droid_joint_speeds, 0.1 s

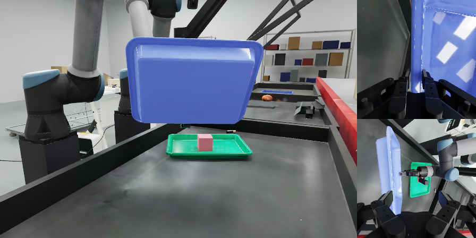R joints -203 -64 48 -44 -71 122, 572 -265 512, -31 49 -82, -40 71 58, 85. L joints -224 -63 114 -40 -255 91, 518 -161 205, 50 -85 -19, 12 -15 98, 21. Camera 810 -800 370, -44 87 -23, 89 45 0

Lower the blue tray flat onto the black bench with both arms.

[0.00, 0.00, 0.00, 0.00, 0.00, 0.00, 0.00, -0.03, 0.23, -0.46, 0.80, -0.07, 0.06, 1.00]
